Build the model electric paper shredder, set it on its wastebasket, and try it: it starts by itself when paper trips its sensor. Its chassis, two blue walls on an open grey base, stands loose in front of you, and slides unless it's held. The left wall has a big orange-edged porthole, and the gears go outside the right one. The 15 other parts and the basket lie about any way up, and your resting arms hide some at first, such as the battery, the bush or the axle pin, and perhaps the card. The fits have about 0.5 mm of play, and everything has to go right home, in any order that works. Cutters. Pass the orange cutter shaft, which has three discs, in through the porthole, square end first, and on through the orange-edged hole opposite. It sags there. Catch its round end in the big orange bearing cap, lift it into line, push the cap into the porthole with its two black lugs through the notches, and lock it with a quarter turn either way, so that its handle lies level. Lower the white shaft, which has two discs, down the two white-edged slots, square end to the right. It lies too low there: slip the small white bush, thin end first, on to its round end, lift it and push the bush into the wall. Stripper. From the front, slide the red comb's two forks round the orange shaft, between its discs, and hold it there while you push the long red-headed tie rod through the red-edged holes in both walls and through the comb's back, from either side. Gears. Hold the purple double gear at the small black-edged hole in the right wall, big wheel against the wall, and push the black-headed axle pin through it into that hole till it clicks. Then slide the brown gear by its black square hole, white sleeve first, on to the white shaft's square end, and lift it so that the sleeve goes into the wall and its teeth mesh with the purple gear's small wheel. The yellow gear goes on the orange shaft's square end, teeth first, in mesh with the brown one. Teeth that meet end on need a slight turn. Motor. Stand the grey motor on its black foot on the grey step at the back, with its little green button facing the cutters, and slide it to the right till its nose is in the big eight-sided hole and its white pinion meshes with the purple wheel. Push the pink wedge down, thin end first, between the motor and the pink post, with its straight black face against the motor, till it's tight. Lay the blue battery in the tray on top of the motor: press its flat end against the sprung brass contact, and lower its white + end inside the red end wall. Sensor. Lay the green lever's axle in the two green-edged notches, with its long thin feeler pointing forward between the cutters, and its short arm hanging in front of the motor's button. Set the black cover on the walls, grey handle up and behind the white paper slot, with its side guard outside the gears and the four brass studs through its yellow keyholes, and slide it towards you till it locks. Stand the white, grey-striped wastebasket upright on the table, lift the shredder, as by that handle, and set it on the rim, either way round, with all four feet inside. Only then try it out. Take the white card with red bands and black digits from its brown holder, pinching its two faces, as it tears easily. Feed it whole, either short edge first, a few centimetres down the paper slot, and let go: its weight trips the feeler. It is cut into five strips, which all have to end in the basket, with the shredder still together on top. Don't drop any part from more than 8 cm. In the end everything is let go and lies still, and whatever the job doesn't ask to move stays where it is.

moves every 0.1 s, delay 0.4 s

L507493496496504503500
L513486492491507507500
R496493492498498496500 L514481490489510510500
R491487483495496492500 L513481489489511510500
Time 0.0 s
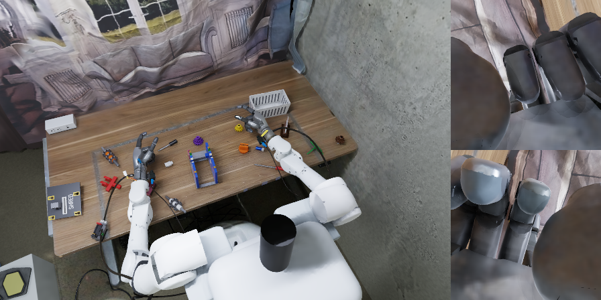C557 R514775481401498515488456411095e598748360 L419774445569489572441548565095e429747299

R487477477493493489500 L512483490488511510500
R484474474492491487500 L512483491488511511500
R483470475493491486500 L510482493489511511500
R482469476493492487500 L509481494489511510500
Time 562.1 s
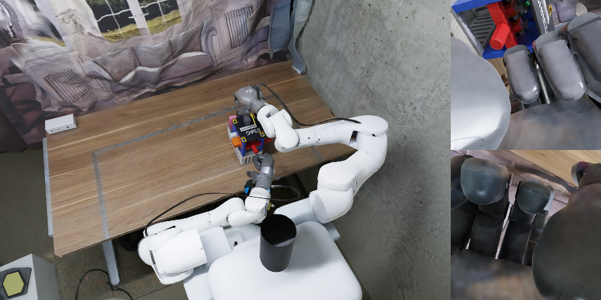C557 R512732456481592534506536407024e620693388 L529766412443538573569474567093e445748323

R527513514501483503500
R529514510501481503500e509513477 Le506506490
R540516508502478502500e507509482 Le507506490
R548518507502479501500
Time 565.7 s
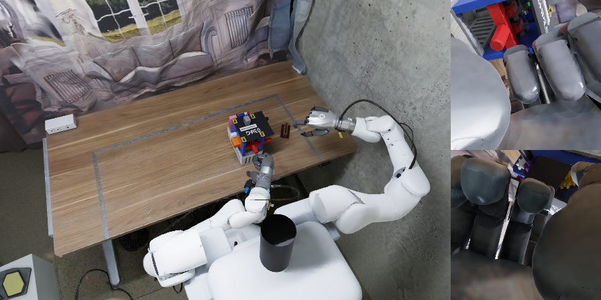C557 R578755444454583531568555452024e639708351 L529767412443539572568474568093e449753314

Le485483533
L499500502e486481534
Le487478536
L498502500e487475538
L497501500e489472540
L497502501e491470540
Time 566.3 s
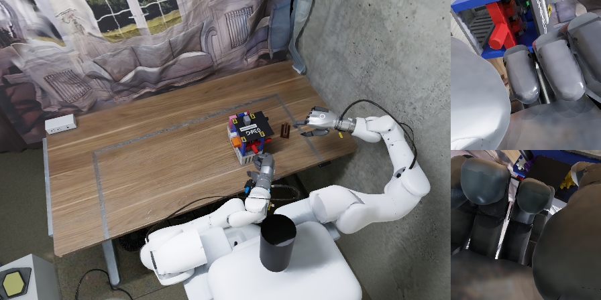C557 R578755444454583531568556452024e639708351 L530766412444539573568473568093e446749322

L496502501e493468540
L496503500e495467539
L495502500e498465539
L495503500e499472529
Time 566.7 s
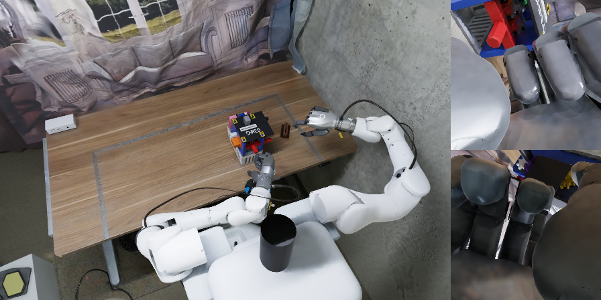C557 R579755444454583531568556452024e639708351 L530766412444539573569473567093e443742333

L495502501
L495505499
L497504499
L498503499
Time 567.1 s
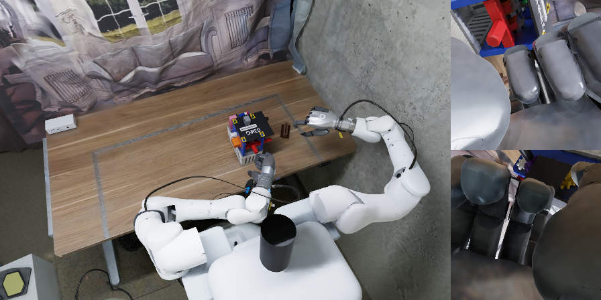C557 R579755444454583531568556452024e639708351 L530765412444538574569473567093e441734342

hold
hold
hold
hold
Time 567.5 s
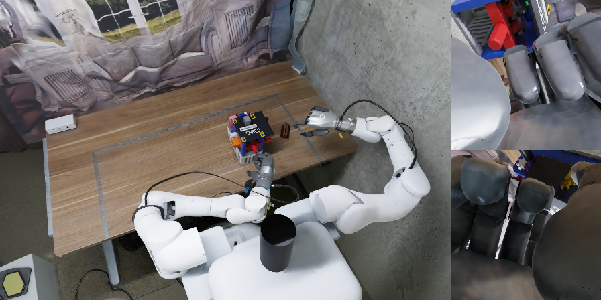C557 R579755444454583531568556452024e639708351 L529766412443539573569473568093e441731345

hold
hold
hold
hold
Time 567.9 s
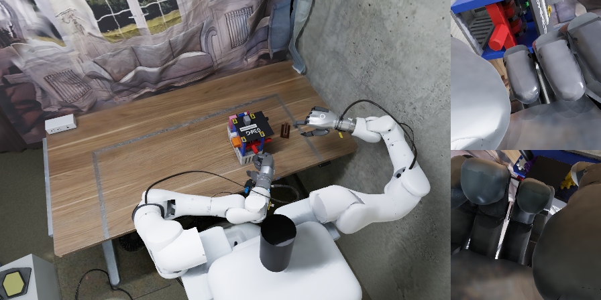C557 R579755444454583531568556452024e639708351 L529766412443539573569474568093e441730346

hold
hold
hold
hold
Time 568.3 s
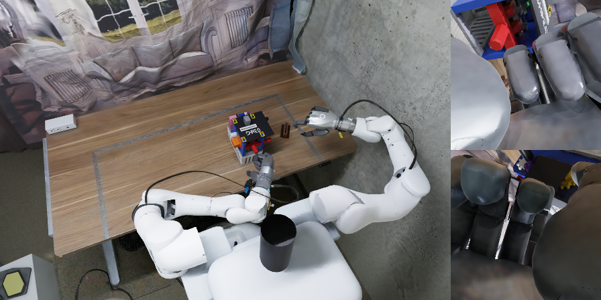C557 R579755444454583531568556452024e639708351 L529766412443539573569474568093e441730346

hold
hold
hold
hold
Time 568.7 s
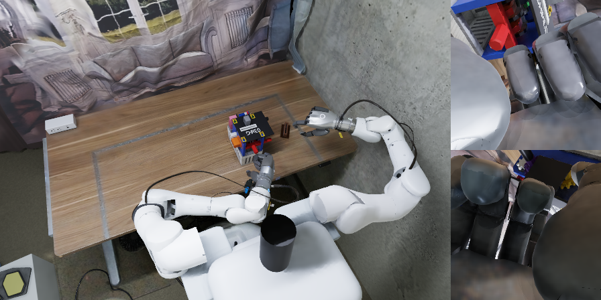C557 R579755444454583531568556452024e639708351 L529766412443539572569474568093e441730346

done
